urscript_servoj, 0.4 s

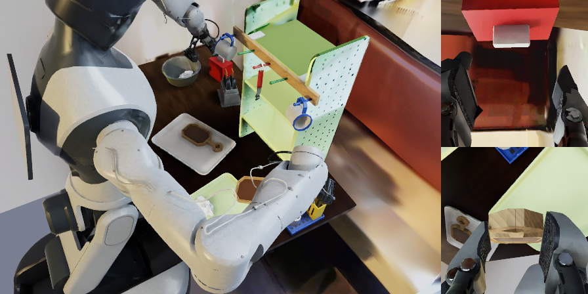R joints 25 -12 -28 -103 58 54 39, 396 -329 197, 15 31 -94, -67 -67 -33, 45. L joints -35 -63 93 -70 106 5 14, 573 476 177, 48 10 -87, -19 98 1, 66. Camera -40 -735 1077, 31 57 -76, 88 -47 0
servoj([0.4348, -0.2142, -0.4916, -1.7978, 1.0199, 0.9345, 0.6777]) # right
rq_move(161) # right
servoj([-0.6027, -1.0987, 1.6214, -1.2203, 1.8583, 0.0924, 0.2401]) # left
rq_move(116) # left

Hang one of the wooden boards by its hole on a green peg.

servoj([0.5785, -0.1871, -0.4845, -1.8683, 0.7672, 0.9586, 0.8633]) # right
rq_move(255) # right
servoj([-0.5499, -1.1253, 1.6180, -1.1731, 1.8145, 0.1009, 0.2252]) # left
